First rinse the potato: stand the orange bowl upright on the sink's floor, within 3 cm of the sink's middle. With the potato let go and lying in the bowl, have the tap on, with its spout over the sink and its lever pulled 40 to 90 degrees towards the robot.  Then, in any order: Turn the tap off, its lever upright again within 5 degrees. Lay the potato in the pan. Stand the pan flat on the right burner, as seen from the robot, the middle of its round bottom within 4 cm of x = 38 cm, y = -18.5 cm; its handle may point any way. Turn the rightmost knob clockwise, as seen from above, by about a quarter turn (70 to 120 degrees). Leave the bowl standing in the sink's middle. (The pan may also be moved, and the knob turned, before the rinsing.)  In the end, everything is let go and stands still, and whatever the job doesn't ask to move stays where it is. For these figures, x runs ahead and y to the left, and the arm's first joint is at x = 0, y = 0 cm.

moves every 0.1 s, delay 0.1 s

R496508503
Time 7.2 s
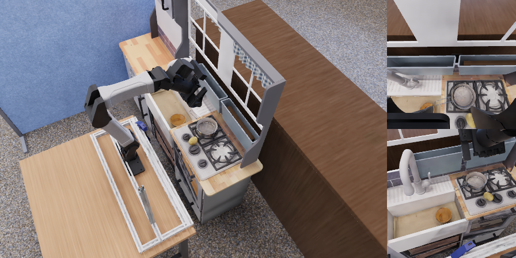C556 R503750463564568534547500412074

R493515507500500502500
R485530510499500505500
R478547512498499509500
R477551510497500510500
R478551509497501509493
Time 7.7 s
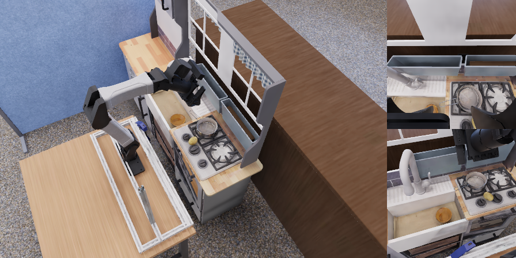C556 R500756468563568538549503413074

R478550510497501508493
R476551509497501509500
R475553508496501509491
R475554509496501509489
R474556509496501510500
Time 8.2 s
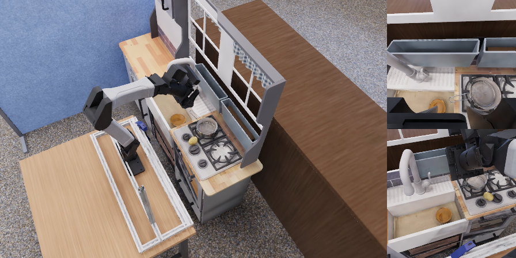C556 R493769475559570540551506414055

R474559508495502511489
R474560507494502511486
R474559506494502511500
R474559504494502511488
R473560504494502510485
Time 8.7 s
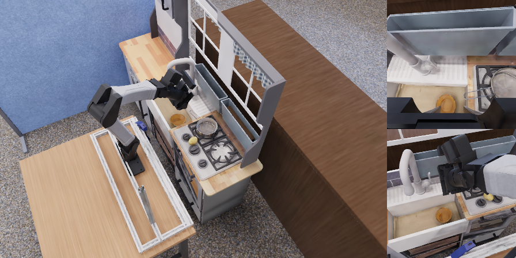C556 R486784483553574541552510415032

R472559503494501510500
R473558501493501511492
R476553498493501510489
R478547496494501509500
R479542494494501508500
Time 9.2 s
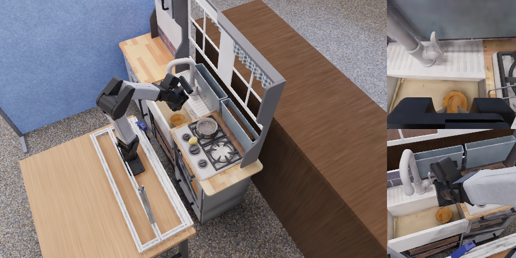C556 R481798489547578541552513416022

R481537492494501508500
R484535490493501507500
R486532489494500507500
R486531489494500506500
R485530488494499506500
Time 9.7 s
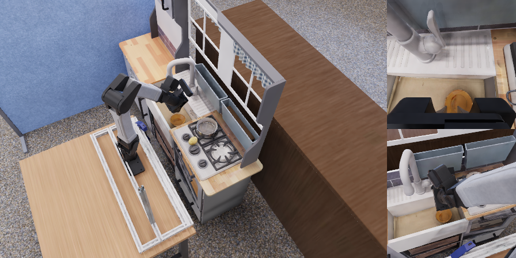C556 R480804491545579541551514415020

R485531488494499507500
R484531488494499507500
R485529487494499507500
R485525487494499507500
R485522487495499506500
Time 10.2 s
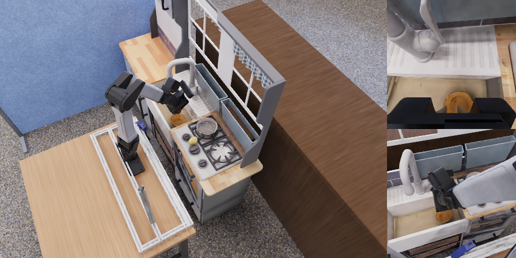C556 R480808491544580540551514415020

R485520487495499506500
R486520487495500506500
R486520486495500506500
R487517488495500505500
R491510493497500503500
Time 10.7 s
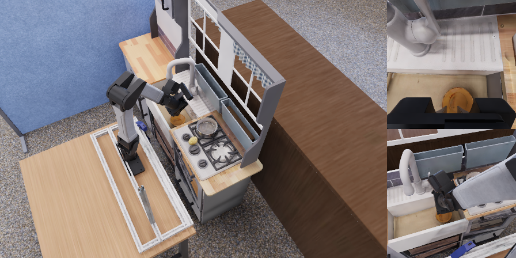C556 R477812489541583537550513415020

R496504497
R497502499
R498502499
R498501499
hold
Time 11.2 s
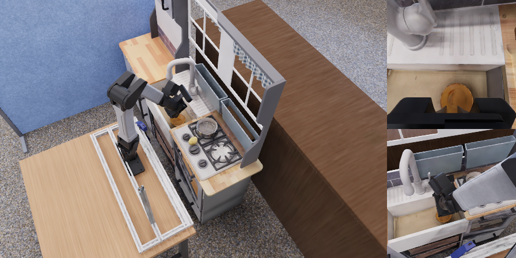C556 R477812488540584536550513414020

hold
hold
hold
hold
R501508501498500501480
R502516501496500503480
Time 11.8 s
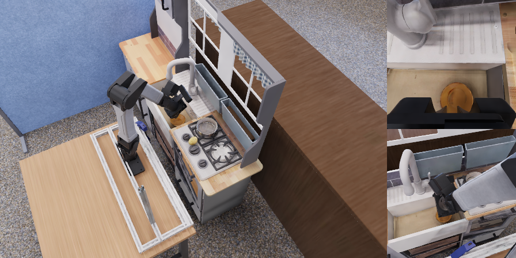C556 R476813488540585536550513414006

R504522503494500504495
R509520508496500503500
R513515515498500502500
R514512518499500501500
R511504525505500500500
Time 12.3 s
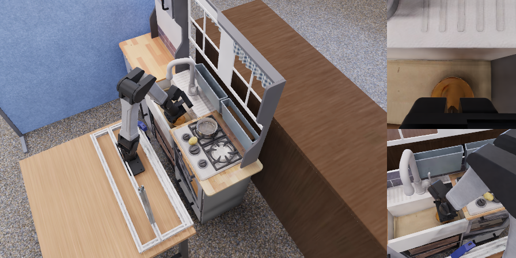C556 R474825486532592525549507413000

R506497531511499500500
R499497534514498501500
R494497535515497503500
R492497534515497504500
R491498531515497504500
